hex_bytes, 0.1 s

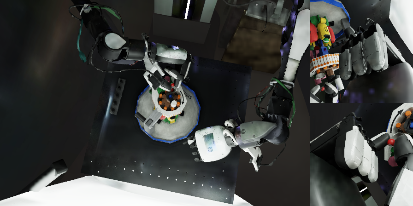R 54 979 309, 16 87 -47, -95 0 -32, 8, tips 20 88 70, 20 55 74, 16 74 8, 35 72 0, 52 73 -14. L 170 1031 163, -11 81 57, -88 18 -44, 90, tips 29 -128 71, 26 -12 75, 20 -72 11, 36 -69 -3, 50 -67 -14. Camera 1182, 0 97 25, 100 0 0

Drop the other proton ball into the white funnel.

7F17FD823800800800FFF800800800800800800800800800800800800800800800800800800800800800000800800800800800800800800800800800800800800800
